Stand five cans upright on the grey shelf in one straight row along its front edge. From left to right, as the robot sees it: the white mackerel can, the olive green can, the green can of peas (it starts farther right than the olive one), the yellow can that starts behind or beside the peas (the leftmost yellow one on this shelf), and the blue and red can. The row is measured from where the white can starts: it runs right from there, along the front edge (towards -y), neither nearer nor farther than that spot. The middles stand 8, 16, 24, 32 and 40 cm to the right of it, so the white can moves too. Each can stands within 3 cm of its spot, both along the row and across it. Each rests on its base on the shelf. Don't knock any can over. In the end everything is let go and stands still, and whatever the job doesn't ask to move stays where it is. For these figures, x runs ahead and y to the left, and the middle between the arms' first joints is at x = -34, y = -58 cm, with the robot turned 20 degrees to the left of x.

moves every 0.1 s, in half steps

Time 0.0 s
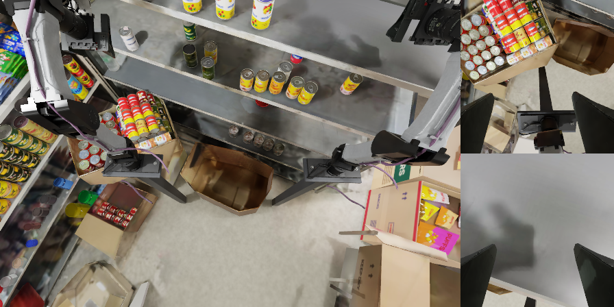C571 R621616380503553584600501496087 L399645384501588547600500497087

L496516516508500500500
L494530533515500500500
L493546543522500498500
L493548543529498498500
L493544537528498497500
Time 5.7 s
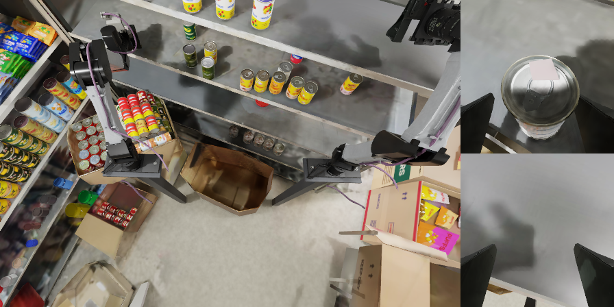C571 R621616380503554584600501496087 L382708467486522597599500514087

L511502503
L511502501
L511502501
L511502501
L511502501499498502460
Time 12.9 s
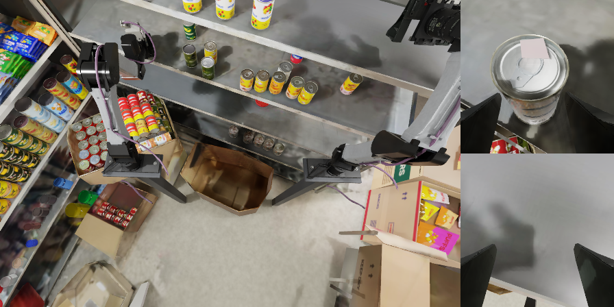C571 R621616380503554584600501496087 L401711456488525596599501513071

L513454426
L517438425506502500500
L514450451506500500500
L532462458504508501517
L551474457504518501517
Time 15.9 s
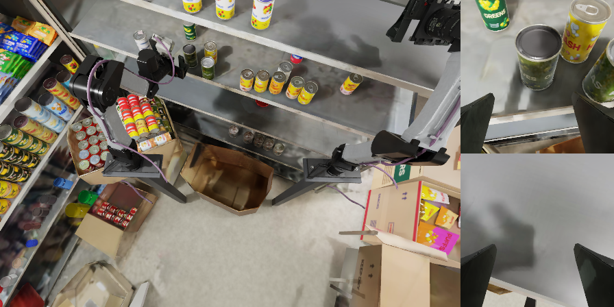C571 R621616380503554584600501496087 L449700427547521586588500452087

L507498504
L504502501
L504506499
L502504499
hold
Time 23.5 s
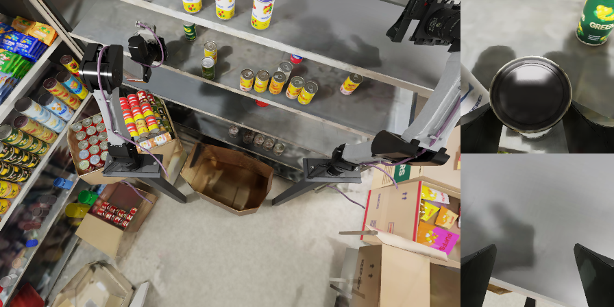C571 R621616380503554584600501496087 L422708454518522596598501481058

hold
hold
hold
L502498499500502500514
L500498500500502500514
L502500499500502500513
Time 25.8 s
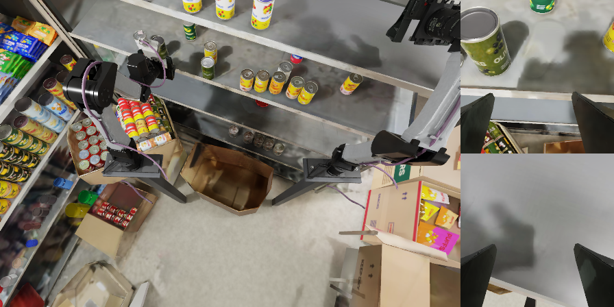C571 R621616380503554584600501496087 L432703426529524593595500470087

L580482451504518499500
L582482451504518499500
L578484450504516499500
L574486451504514499500
L577486454504514499500
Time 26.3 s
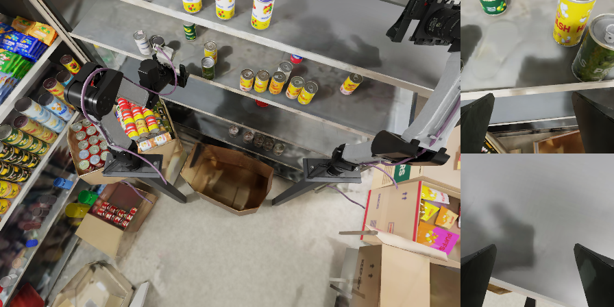C571 R621616380503554584600501496087 L450702416543524587590500455087

L572488460504512499500
L565488466504512499500
L550488472504508499500
L542488478504506499500
L536488482503504497500
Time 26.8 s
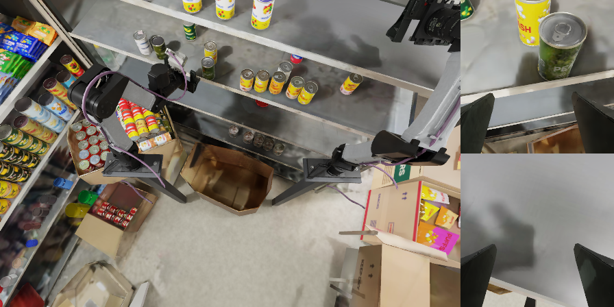C571 R621616380503554584600501496087 L461702411550524583586501448087

L533488485503504497500
L530490488
L528490490503504497500
L527490493
L528490495
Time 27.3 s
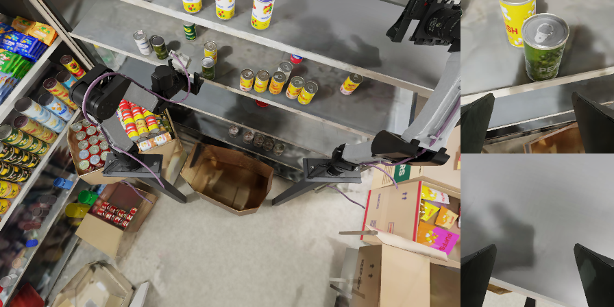C571 R621616380503554584600501496087 L465701409552523582584501446087

L529492494502504499500
L526492497
L520492499
L516496498
L514498498
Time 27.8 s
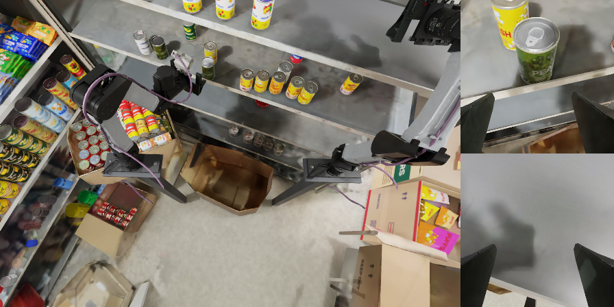C571 R621616380503554584600501496087 L468701408554522581583501445087

L512496499
L513496501
L510498499
L506500500
hold
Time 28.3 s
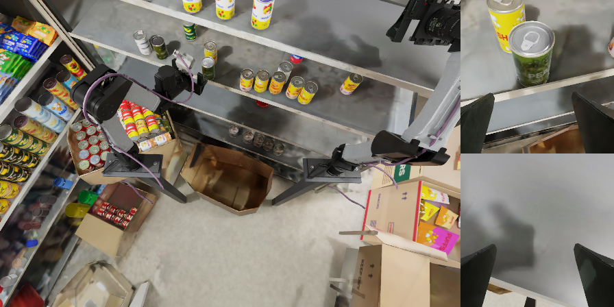C571 R621616380503554584600501496087 L469700408554522581583501444087

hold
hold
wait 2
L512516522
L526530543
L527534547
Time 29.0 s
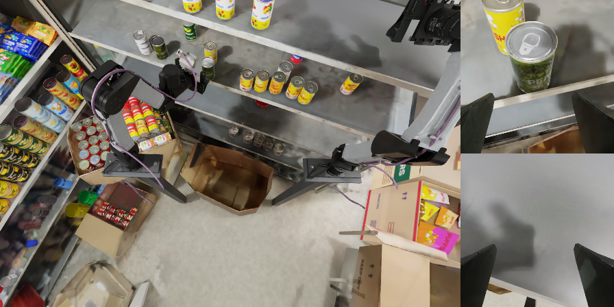C571 R621616380503554584600501496087 L472703411554523581583501445087

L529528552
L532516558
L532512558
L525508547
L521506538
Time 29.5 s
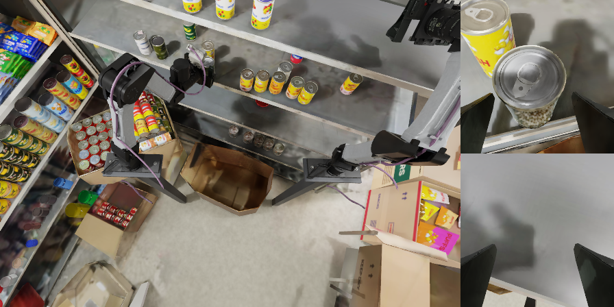C571 R621616380503554584600501496087 L479708423554522581583501445087

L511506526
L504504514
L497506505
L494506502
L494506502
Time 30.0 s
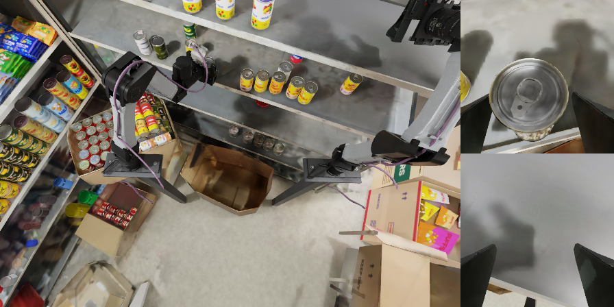C571 R621616380503554584600501496087 L481708425554522581583501445087

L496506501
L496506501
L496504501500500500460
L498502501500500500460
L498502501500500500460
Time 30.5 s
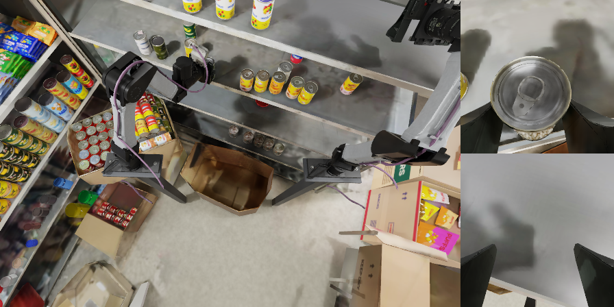C571 R621616380503554584600501496087 L481708425554522582583501445058

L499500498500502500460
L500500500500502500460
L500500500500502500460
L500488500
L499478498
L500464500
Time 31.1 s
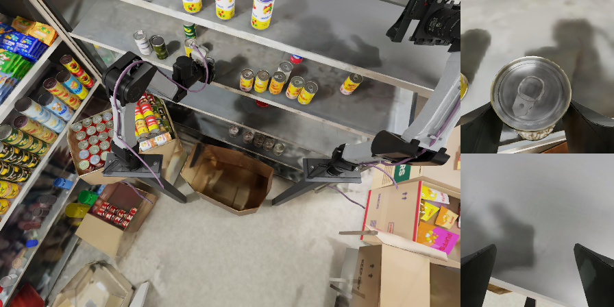C571 R621616380503554584600501496087 L481708426553523581583501445058

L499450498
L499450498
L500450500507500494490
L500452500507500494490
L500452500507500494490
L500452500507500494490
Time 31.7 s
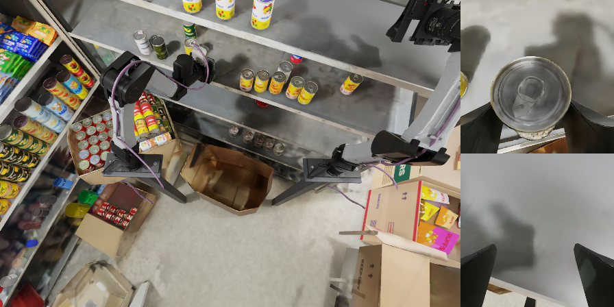C571 R621616380503554584600501496087 L481708425553526581583501445058

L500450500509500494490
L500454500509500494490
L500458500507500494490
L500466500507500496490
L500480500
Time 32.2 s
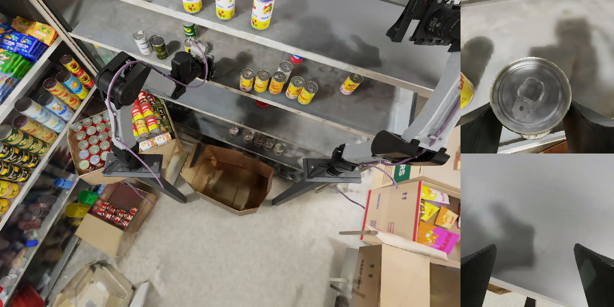C571 R621616380503554584600501496087 L481703425554523581583501445058

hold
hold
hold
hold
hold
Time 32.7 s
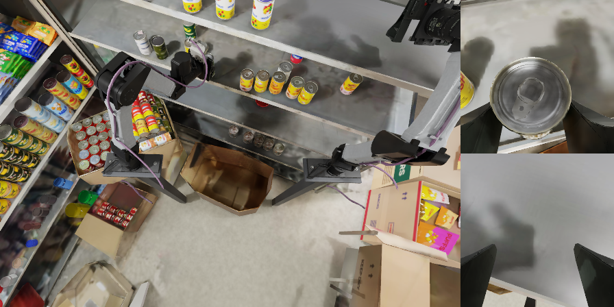C571 R621616380503554584600501496087 L481702425554522581583501445058

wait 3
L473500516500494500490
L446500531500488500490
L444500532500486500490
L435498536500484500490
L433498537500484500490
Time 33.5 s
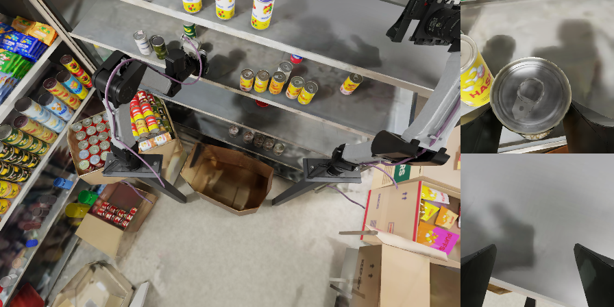C571 R621616380503554584600501496087 L472703430548522585587501451058

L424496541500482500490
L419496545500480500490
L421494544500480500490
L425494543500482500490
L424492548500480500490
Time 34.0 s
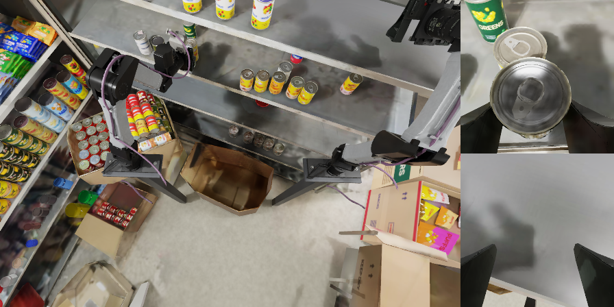C571 R621616380503554584600501496087 L456703438536523590593501463058

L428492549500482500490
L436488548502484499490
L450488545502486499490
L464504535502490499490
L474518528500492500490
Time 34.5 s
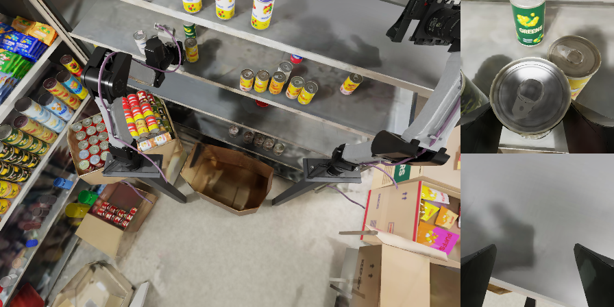C571 R621616380503554584600501496087 L445701443528521594596501472058

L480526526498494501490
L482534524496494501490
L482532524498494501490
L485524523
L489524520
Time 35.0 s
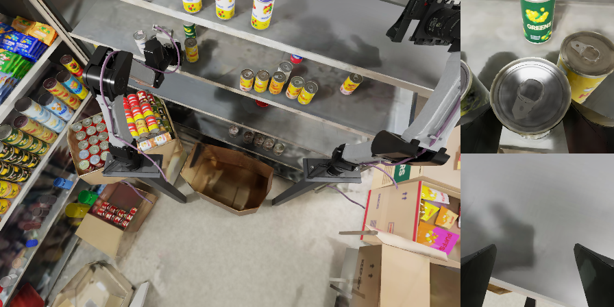C571 R621616380503554584600501496087 L442704445526522594596501473058

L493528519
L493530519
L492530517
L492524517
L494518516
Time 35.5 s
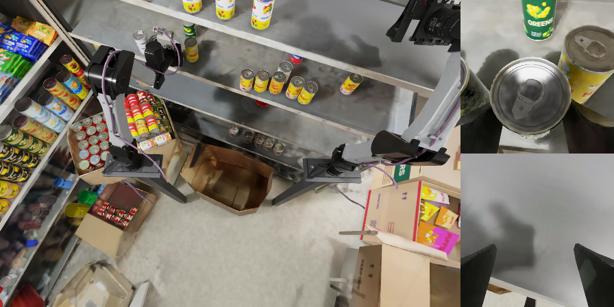C571 R621616380503554584600501496087 L442706445526522594596501474058

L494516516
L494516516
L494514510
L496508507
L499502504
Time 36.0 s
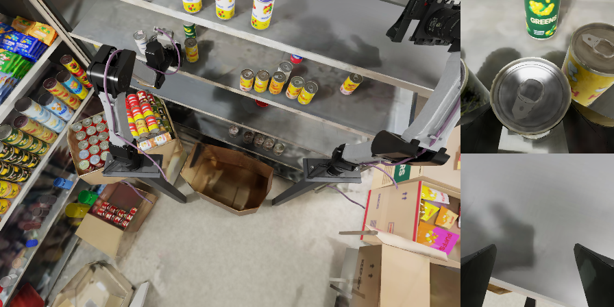C571 R621616380503554584600501496087 L442708447525522594597501474058

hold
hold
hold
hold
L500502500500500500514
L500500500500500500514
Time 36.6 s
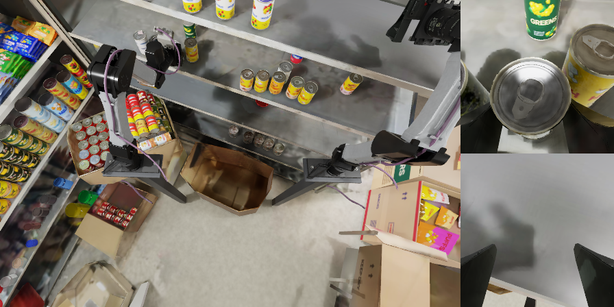C571 R621616380503554584600501496087 L442707447525521595597501474064

L500500500500500500513
L498512492
L497516490
L497514490
L497514490
L491510467
L484504442
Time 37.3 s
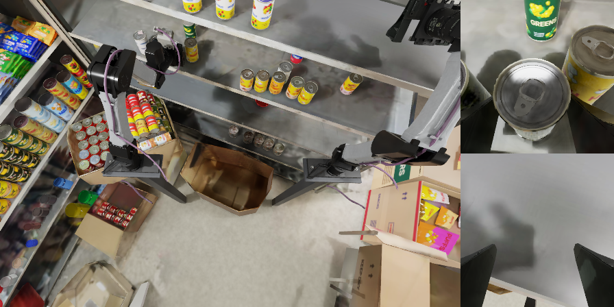C571 R621616380503554584600501496087 L441709445525523594597501474071

L483484424498498501500
L486448425508496498500
L488434426510496497500
L494452448508496498500
L522466461506480498500
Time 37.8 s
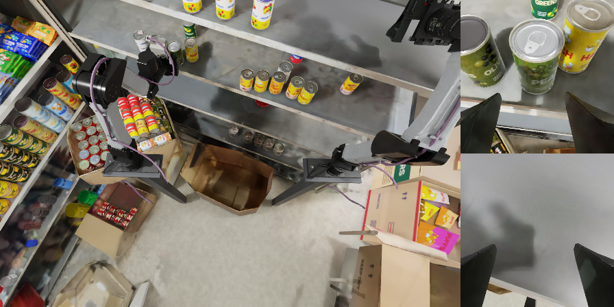C571 R621616380503554584600501496087 L437704432523523595597501476071

L554476462504466499500
L575478463504454499500
L565474474504444499500
L554466492508434498500
L554464502511432495500
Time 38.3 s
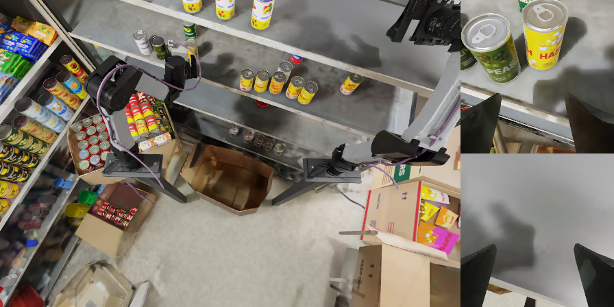C571 R621616380503554584600501496087 L454702425503525597600504495071

L552482500510430497500
L552490500508430498500
L546486508511432495500
L540476516516438491500
L529474515520450490500
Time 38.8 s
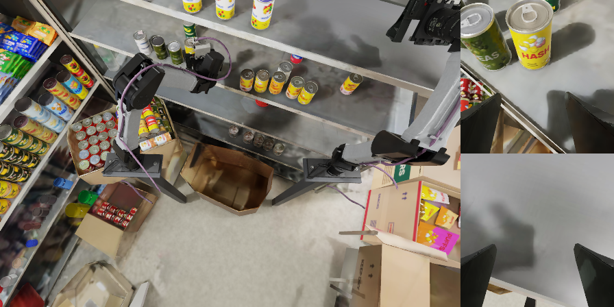C571 R621616380503554584600501496087 L467703427467527591594510531071

L514478521520464488500
L506484521516474491500
L502490522511482495500
L501496520510486497500
L499498519506488498500
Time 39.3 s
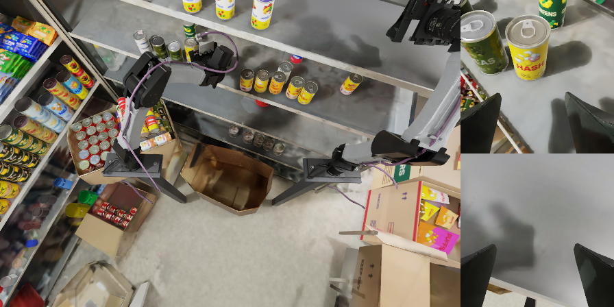C571 R621616380503554584600501496087 L470700432455522586589503546071

L493500519504490501500
L493500521504490501500
L493500521504490501500
L496500516502492501500
L494500508503492503500
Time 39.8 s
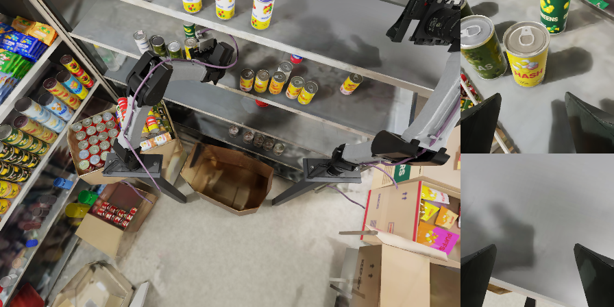C571 R621616380503554584600501496087 L469700435452522585587502549071

L497500503503494503500
L497500503503494503500
hold
hold
L496502501
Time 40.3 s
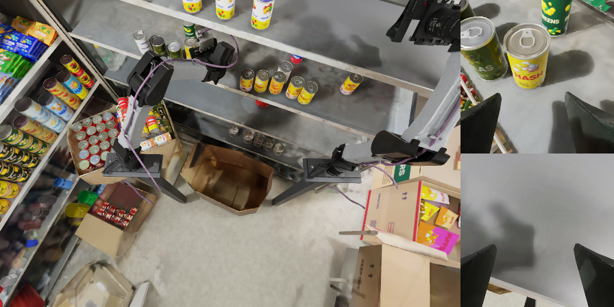C571 R621616380503554584600501496087 L469700436451521584587503550071

L498502499
hold
hold
hold
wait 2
L496512509500494500500
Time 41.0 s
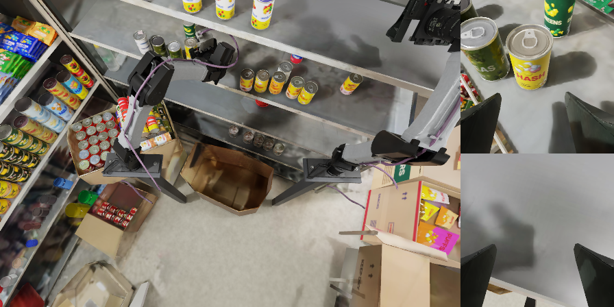C571 R621616380503554584600501496087 L468700436449520584586503551071

L489522520500484500500
L478530533501478498500
L470530541507472494500
L465520545510476491500
L468510544513480488500
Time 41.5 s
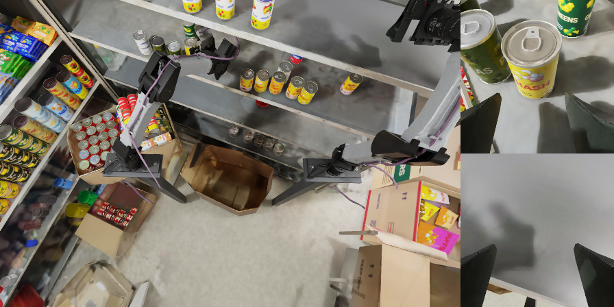C571 R621616380503554584600501496087 L465706441439522576579508561071

L473504536511486493500
L480502526507490496500
L482504519504494499500
L483504515
L483502515
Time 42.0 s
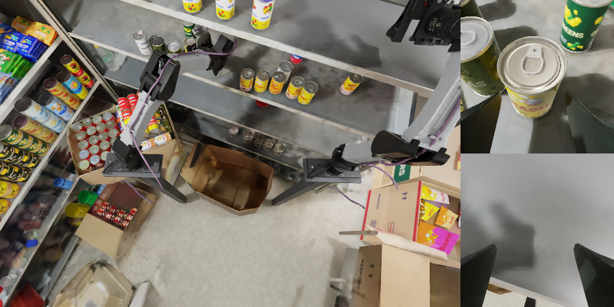C571 R621616380503554584600501496087 L461707447435521573575502567071

L481502515
L481506513497498503500
L482510511495498504500
L486510510
L491506506
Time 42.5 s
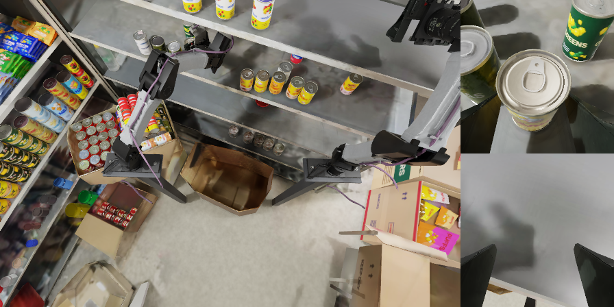C571 R621616380503554584600501496087 L458708450433520571573501568071

L495502504
hold
L499502502
L499502502
L499502502
L499504502
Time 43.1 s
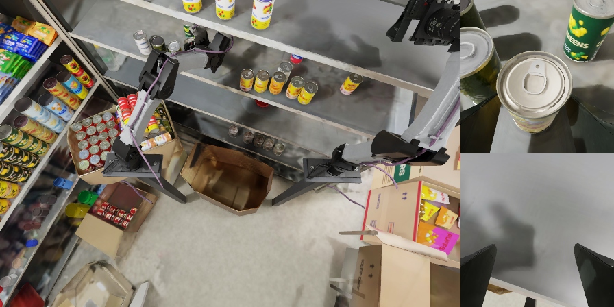C571 R621616380503554584600501496087 L458708450433520571573502568071

L499504502
hold
hold
hold
hold
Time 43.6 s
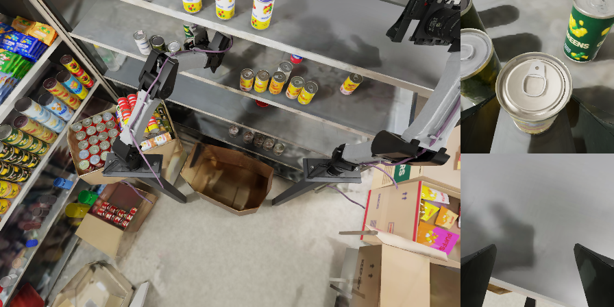C571 R621616380503554584600501496087 L457708450433520571573503568071

hold
hold
L499502498500500500460
L499502498500500500460
L499502498498500501460
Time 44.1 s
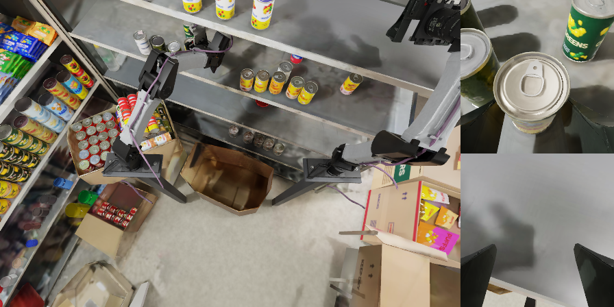C571 R621616380503554584600501496087 L458708450433521572573502568058

L499502498498500501460
L499502498500500500460
L499490498
L499478498
L499464498
L500448500
L502450501
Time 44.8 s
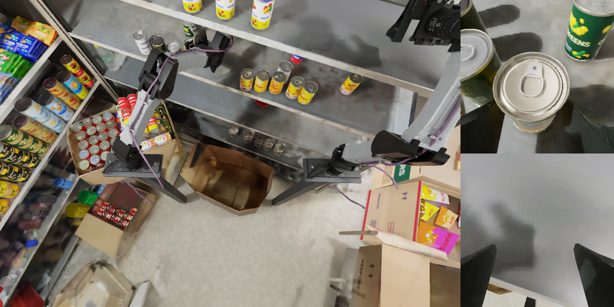C571 R621616380503554584600501496087 L457708450433521571574504568058

L503450503505500496490
L504452505507500496490
L504452505507500496490
L501452504507500496490
L503452503507500496490
L501454504507500496490
L501454504507498496490
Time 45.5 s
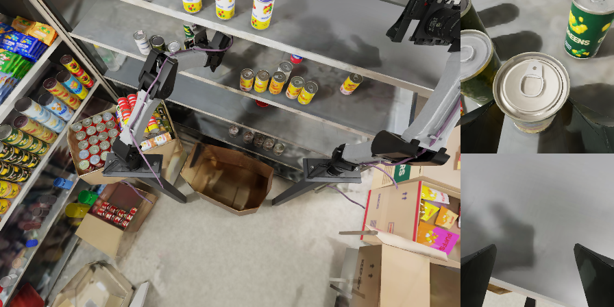C571 R621616380503554584600501496087 L457707449434523571574506567058

L499456504508498498490
L499462504510496497490
L499472504510496497490
L499482502506496500490
L498494501
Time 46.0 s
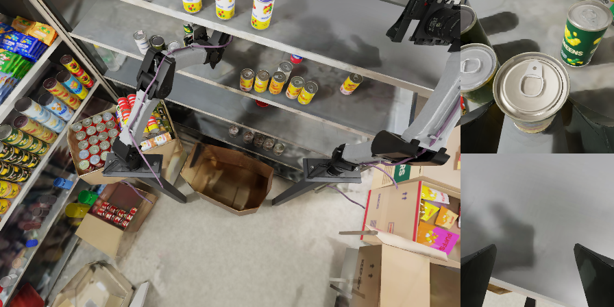C571 R621616380503554584600501496087 L458702450434522572574504567058

hold
L498504499
L497508497
L499510498
L499510498
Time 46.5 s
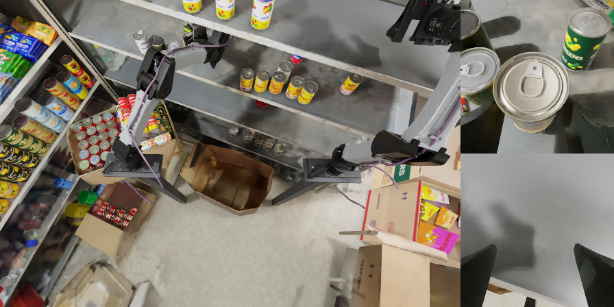C571 R621616380503554584600501496087 L457701450433520571573503568058

L500510500
L500510500
L502508499
L500508500
L501508496498510501490
L502508493500518500490
L498510478489532507490
L501502473484544511490
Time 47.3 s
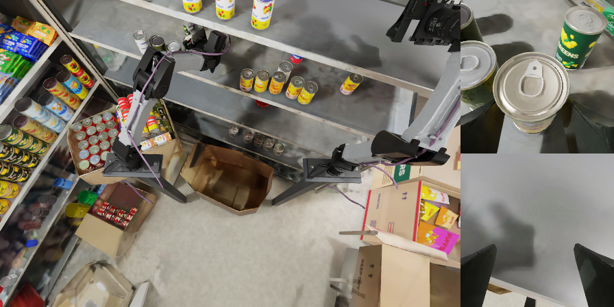C571 R621616380503554584600501496087 L458703450439518577578495563058

L505492472483554513490
L510492475483560513490
L512500476483562515490
L515506477485564512490
L519508478487568512490
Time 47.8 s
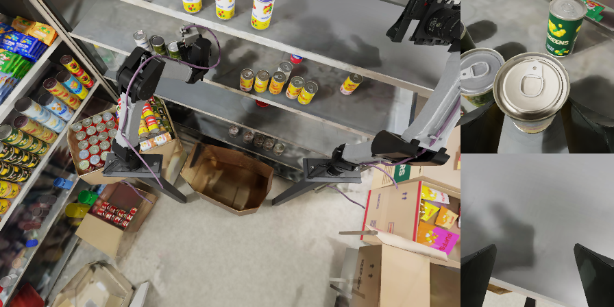C571 R621616380503554584600501496087 L456701444463518591592499538058

L523506479490570509490
L528500480493570506490
L531498477495570504490
L534500474495572504490
L536500474497572503490
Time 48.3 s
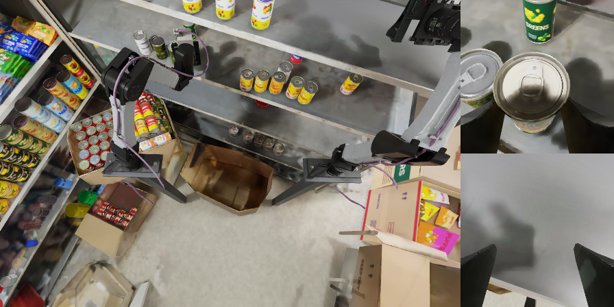C571 R621616380503554584600501496087 L456702441493521597600501506058

L537508475499564502490
L537514477500554500490
L535518478498544501490
L534516478498538501490
L528518480500530500490
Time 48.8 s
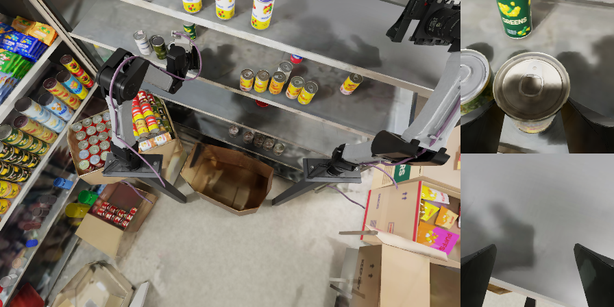C571 R621616380503554584600501496087 L458704440512522597599501488058

L522522482500524500490
L518530483499522502490
L516536483495520504490
L514540482493518504490
L514540482493516504490
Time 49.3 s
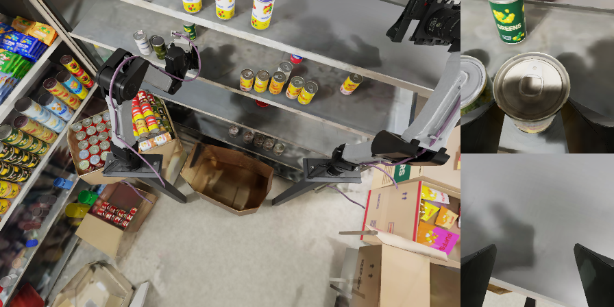C571 R621616380503554584600501496087 L459703440516519597599500484058

L514540482493516504490
L514540482493516504490
L514538482493516504490
L512534484495514504490
L510518491496512501490
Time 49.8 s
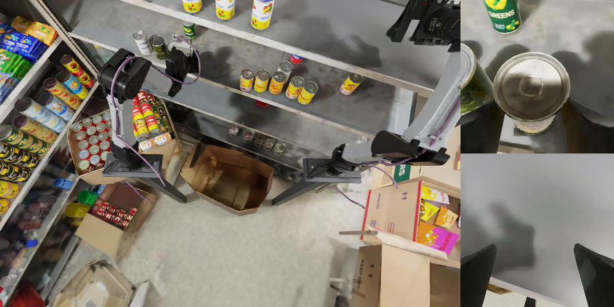C571 R621616380503554584600501496087 L459707438519522596598501480058

L507506496500508500490
L505502496
L503502497
hold
hold
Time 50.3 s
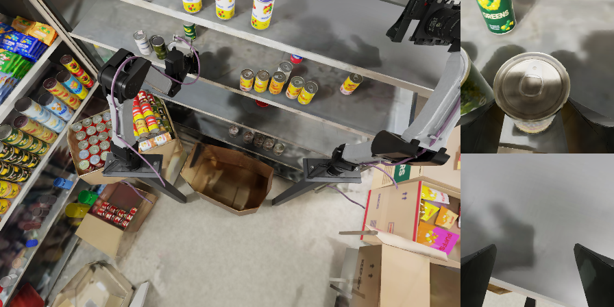C571 R621616380503554584600501496087 L460708438523522595597501476058

hold
R477504500498498501500 L499502498498498501514
R455506502496498501500 L499502498498498501514
R433510498494498502500 L493498475500498500513
R428514493494502502500 L489492453
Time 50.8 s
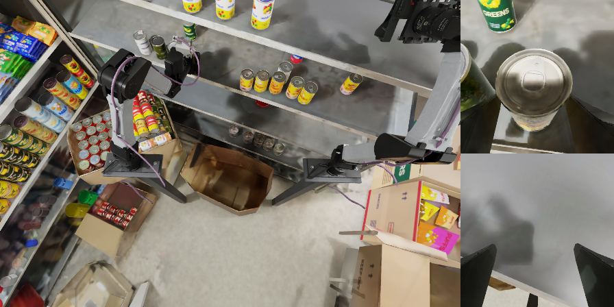C571 R613616381498554584600500503087 L460708437523521595597501476071

R458512489496508501500 L490490457
R472510487496512501500 L491464453
R472508487496512501500 L492450440505498496500
R459510486496508501500 L487448423
R477508490498510501500 L492458448505498496500
